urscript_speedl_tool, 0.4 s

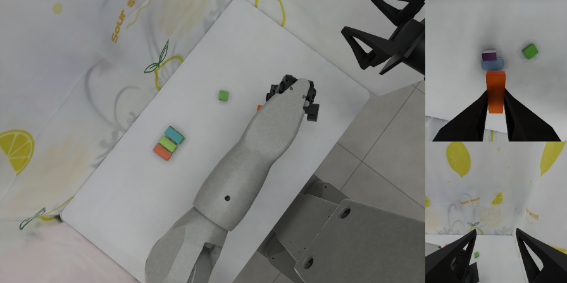R 253 403 242, -79 11 60, 60 0 80, 74. L 181 740 139, 1 100 -2, -21 -2 -98, 27. Camera 839, 0 100 7, 100 0 0

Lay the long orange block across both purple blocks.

speedl(in_tool([0.000, 0.000, 0.000, 0.00, 0.00, 0.00]), a=5) # right
rq_move(43) # right
speedl(in_tool([0.060, -0.008, 0.018, 0.00, -0.01, -0.11]), a=5) # left
rq_move(255) # left
